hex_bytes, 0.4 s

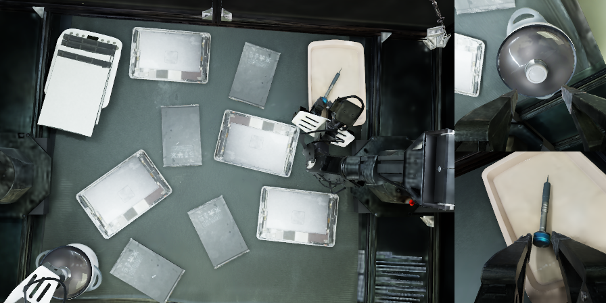R 298 816 185, 28 53 80, 91 13 -40, 20. L -328 708 -226, 0 100 0, -57 0 -82, 48. Camera 840, 6 100 7, 100 -6 0

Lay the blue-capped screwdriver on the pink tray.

808802804800800800FFF8008008008008008003AF
